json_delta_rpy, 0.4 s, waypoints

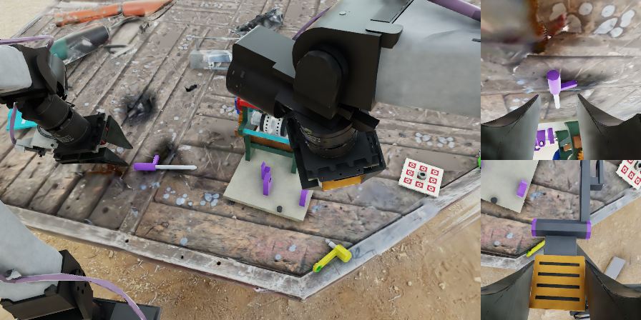R 202 -64 172, 45 -16 -88, 18 -95 26, 48. L 304 341 51, 19 -17 -97, 98 9 17, 37. Camera -82 1 558, 61 15 -78, 15 -99 -8

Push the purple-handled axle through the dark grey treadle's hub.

{"right": {"position": {"x": 6.2, "y": 70.6, "z": -45.9}, "rotation": {"roll": 9.7, "pitch": -8.4, "yaw": -19.5}, "grip": 0.05}, "left": {"position": {"x": -3.3, "y": -8.2, "z": -7.7}, "rotation": {"roll": -1.7, "pitch": 1.5, "yaw": 0.0}}}
